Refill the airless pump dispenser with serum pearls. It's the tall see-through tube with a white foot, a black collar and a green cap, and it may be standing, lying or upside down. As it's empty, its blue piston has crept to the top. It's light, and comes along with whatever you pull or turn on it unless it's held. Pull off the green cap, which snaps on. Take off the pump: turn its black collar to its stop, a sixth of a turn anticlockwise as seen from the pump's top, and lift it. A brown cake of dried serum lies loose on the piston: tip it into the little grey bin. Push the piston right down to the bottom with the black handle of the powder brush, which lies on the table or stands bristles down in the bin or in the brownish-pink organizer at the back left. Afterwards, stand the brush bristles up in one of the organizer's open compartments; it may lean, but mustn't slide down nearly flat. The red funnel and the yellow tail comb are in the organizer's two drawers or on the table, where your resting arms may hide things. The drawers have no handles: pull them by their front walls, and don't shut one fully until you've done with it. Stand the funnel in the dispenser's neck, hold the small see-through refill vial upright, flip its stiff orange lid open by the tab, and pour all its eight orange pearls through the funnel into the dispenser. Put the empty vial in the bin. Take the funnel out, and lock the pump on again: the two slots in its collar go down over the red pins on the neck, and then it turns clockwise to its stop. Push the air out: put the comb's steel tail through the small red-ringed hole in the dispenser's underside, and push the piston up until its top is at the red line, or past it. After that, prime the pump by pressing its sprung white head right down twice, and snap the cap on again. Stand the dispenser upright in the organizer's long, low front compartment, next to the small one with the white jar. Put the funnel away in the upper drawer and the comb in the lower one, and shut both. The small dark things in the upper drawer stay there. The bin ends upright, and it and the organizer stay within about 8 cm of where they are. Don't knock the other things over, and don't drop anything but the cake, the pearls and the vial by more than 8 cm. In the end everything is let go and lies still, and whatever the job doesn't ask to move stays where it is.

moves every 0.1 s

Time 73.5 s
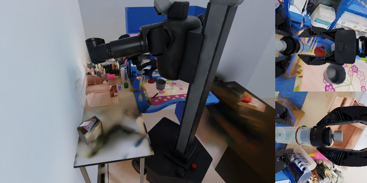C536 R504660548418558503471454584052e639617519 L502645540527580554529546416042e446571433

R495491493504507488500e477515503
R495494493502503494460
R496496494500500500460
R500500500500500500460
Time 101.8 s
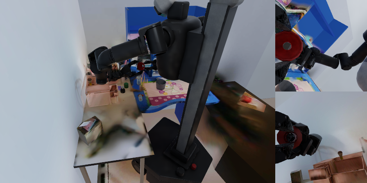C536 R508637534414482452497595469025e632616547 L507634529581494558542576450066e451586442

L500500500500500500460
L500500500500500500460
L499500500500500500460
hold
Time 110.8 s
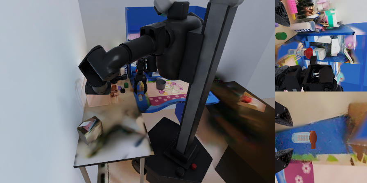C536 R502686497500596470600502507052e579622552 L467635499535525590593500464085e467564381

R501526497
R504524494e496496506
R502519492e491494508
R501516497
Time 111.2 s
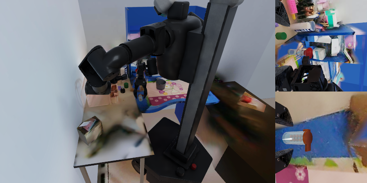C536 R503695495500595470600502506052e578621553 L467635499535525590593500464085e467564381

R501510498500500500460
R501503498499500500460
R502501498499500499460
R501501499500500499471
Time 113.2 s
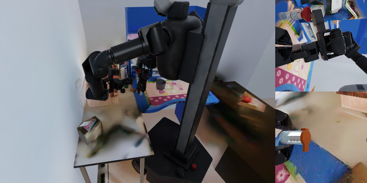C536 R502681495479582447558554561030e586608574 L490652504578513562562500422000e451582418

R496488510500478524490
R495487508500478526490
R496487509501479527490
R496487508502480527490e513494506
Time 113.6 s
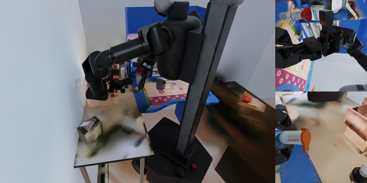C536 R501676498467571438511568573030e589602579 L490652504577513562562500422000e451582418

R497485506502481527490e515496505
R496485504502482528490
R499486503503482529490
R500486502504484529490
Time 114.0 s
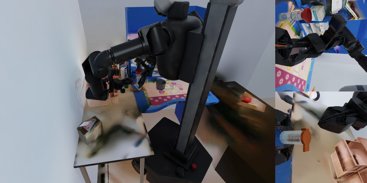C536 R498670500456557431463559572030e596600581 L489652504577513562563500422000e451582418

R502488502505485529490
R502488501506486530490
R502489501506487530490
R503491501506489528490
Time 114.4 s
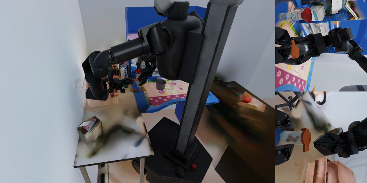C536 R498664501448541425428527564030e603600581 L489652504577514562563500422000e451582418

R502493504507492526490
R501495503506494521490e510509491
R501497502504496516490e507509492
R499497502501499508490
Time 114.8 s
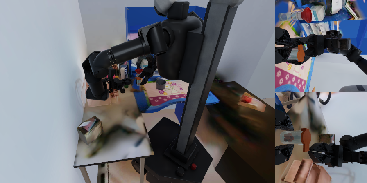C536 R498662502444531423419500559030e607602578 L489652504577514562563500422000e451582418

hold
R498499501
R498499501
R499498501
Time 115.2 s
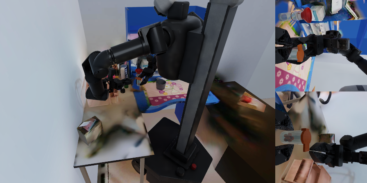C536 R498662502444531423419500559030e607603578 L489652504577514562563500422000e451582418

R499498500
R499498500
R499498500
R499497500
R499497500
R499498501
R499499501
R499499501
R499499501
R499499501
R499499501
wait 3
L505501504
L509503508
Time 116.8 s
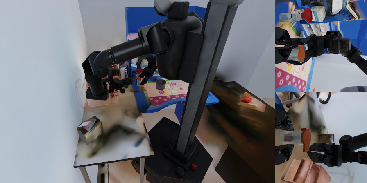C536 R498662502444531423419500559030e607603578 L490653505577514563563500422000e451582418

L512502509
L512501508
L511501507
L510501506
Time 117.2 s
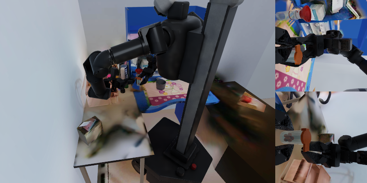C536 R498662502444531423419500559030e607603578 L494653509577514562563500422000e451583420

L507496503
L504490501
L501487500
L502487499
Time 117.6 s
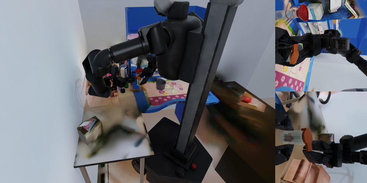C536 R498662502444531423419500559030e607603578 L495650509577514562563500422000e450581418

L504487497
L506487496
L510486493
L514484490
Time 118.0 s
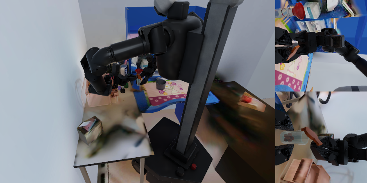C536 R498662502444531423419500559030e607603578 L497645507577514562563500422000e450577414

L518486487e505493477
L521489485e507496477
L521495486
L521501486
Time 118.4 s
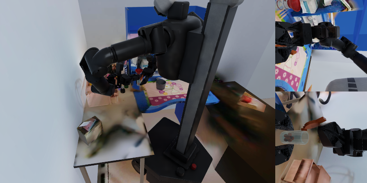C536 R498662502444531423419500559030e607603578 L505642502577514563563501422000e452575407

L513503490
L506501495
L502500498
L502501498
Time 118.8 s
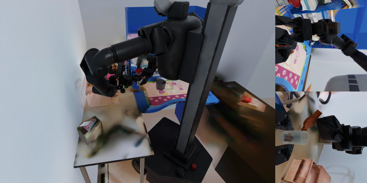C536 R498662502444531423419500559030e607603578 L507642501577514562563500422000e453575406

L502501498
L502501498
L502501499
L502501499
L502501498
L502501498
L502501498
L502501498
L502501498
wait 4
L490487504497499502524
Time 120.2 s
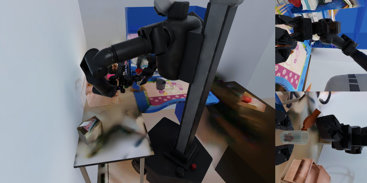C536 R498662502444531423419500559030e607602578 L507642500577515562563499422002e454574404

L480475509493497504524
R501496510498509494490 L470485509485489509520
R501492521495519488490 L469504503478483514508
R505489523493522487490 L468509500476480515500
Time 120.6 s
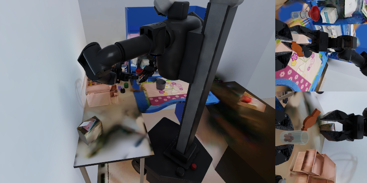C536 R497660509433534434433510573030e613599580 L496644501562544566576488437023e459564390

R506489520492522488490 L468507501477479515500
R506490520491522490490 L468506502479478515500
R506490520490523491490 L470507502480478515500
R506491521489523491490 L471510501481477516500
